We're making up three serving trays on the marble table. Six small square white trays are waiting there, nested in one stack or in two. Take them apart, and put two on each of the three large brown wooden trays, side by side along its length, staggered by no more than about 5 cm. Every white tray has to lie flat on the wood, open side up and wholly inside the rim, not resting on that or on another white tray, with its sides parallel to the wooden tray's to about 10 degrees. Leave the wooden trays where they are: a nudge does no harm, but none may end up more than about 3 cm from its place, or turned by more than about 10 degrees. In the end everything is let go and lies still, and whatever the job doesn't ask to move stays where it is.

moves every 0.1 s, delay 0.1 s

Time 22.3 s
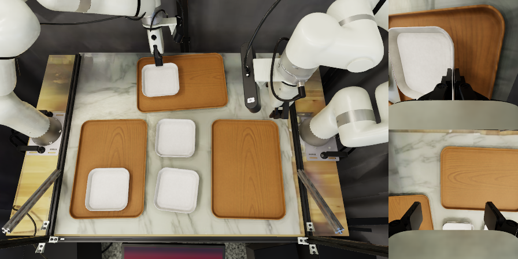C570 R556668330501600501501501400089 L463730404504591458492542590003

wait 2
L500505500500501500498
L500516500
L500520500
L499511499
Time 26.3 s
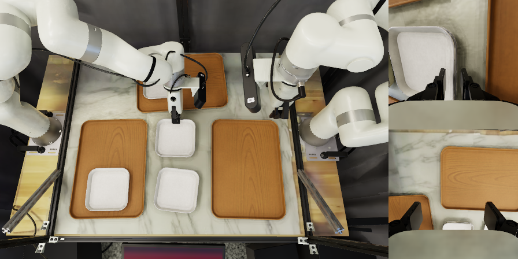C570 R556668330501600501501501400089 L482733342499590457502543590023

hold
L500500500500500500477
L500500500500500500477
L500500500500500500487
hold
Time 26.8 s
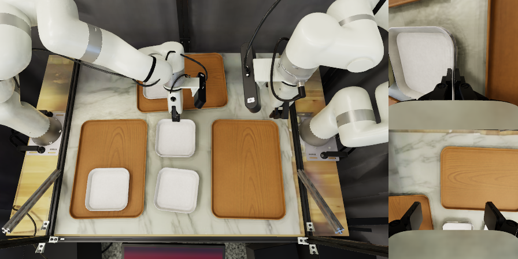C570 R556668330501600501501501400089 L482733342499590457502543590003

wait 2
L500487500
L500474500
L489460494501508499498
L475454486500516499498
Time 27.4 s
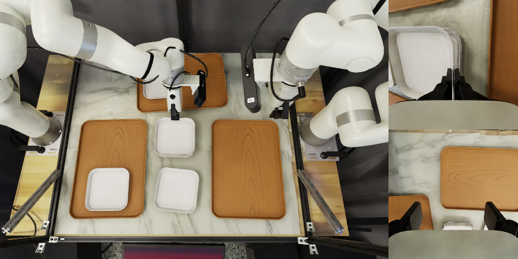C570 R556668330501600501501501400089 L480727342497590457504543590003

L484471490500510499498
L497491498
hold
hold
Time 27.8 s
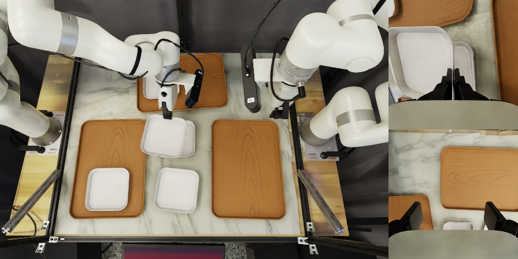C570 R556668330501600501501501400089 L476717339493591458514542589003

hold
L497501498500503500498
L490504491501510500498
L481507483502519499498
L473508477503528499498
L467509475503534500498
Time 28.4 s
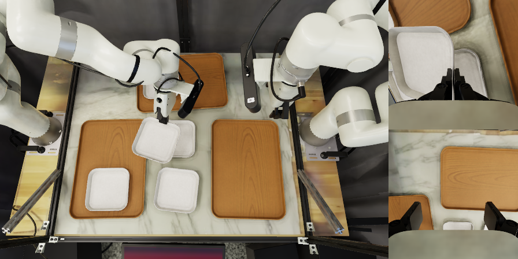C570 R556668330501600501501501400089 L470720334486592463535540585003

L462510473501538500498
L460510476501540500498
L458508480501541501498
L460507484499539502498
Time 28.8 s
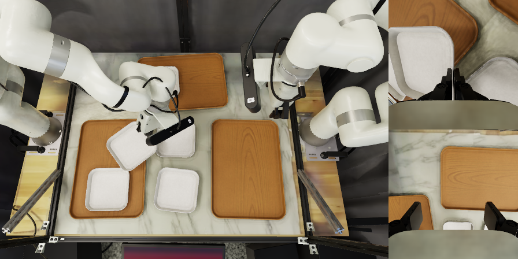C570 R556668330501600501501501400089 L454724324469593479577538551003

L465506488499535503498
L470504491500529503498
L478502494499522503498
L487501498499512502498
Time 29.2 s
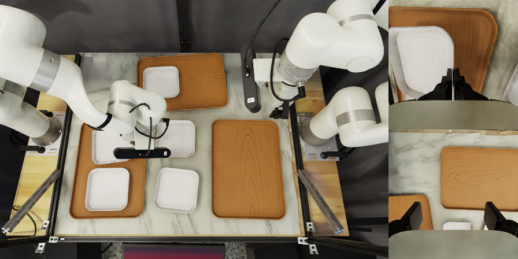C570 R556668330501600501501501400089 L440726319459591496591541508003

L495501500500504501498
hold
hold
hold
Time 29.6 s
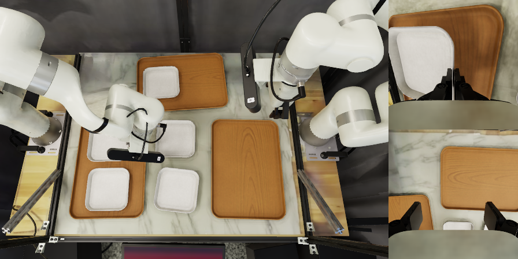C570 R556668330501600501501501400089 L438726319457590499590543502003

hold
L500508500
L500525500
L498530500
L496517500
L498504500
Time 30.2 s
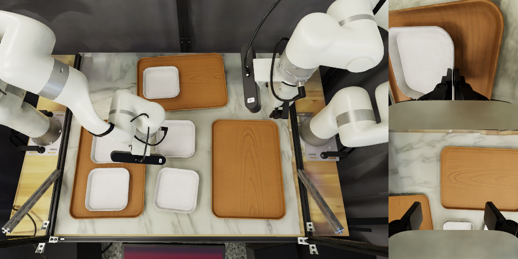C570 R556668330501600501501501400089 L438734319457590499590543502003

hold
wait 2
L501499500500501499540
L501499500500501499540
L504492500500500500540
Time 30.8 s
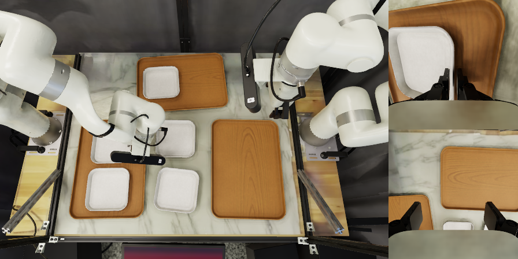C570 R556668330501600501501501400089 L438735319458591499591542501011

L507485500500500500540
L494470507500500499540
L476458514500500500534
L470453516500500499518
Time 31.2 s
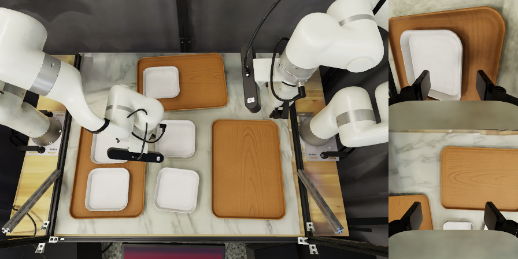C570 R556668330501600501501501400089 L436726321457590499590543501076

L470454516500500499507
L469454516
L470454516
L476454512
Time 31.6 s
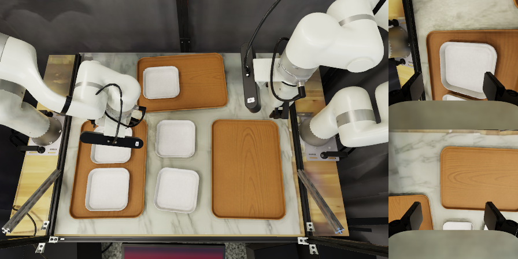C570 R556668330501600501501501400089 L422707328456590499590544501089

L483454509
L490454507
L494453505
L499472502
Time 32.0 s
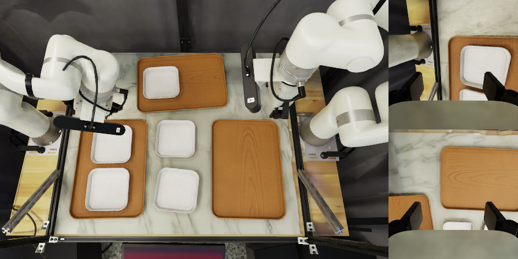C570 R556668330501600501501501400089 L415690331456590499590544501089

L502492501
hold
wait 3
R497501498
R489503493497499500500
